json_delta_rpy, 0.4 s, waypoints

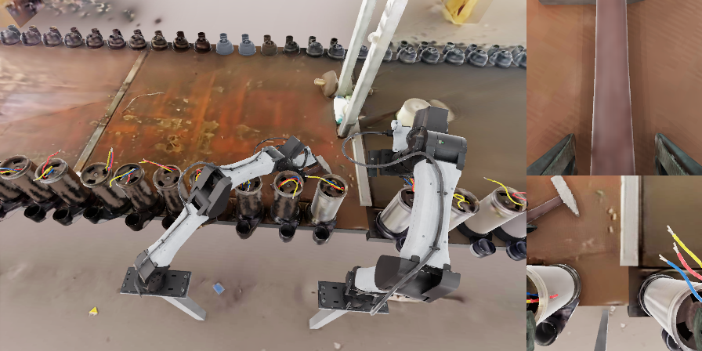R 278 -355 304, 47 0 -88, 1 -100 1, 98. L 435 -151 14, 28 -49 -82, -87 -49 -1, 48. Camera -182 -42 903, 56 4 -82, 7 -100 0

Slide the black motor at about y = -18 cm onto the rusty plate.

{"left": {"position": {"x": -12.2, "y": 10.1, "z": -26.9}, "rotation": {"roll": 3.7, "pitch": 3.7, "yaw": 0.1}, "grip": 0.50}}
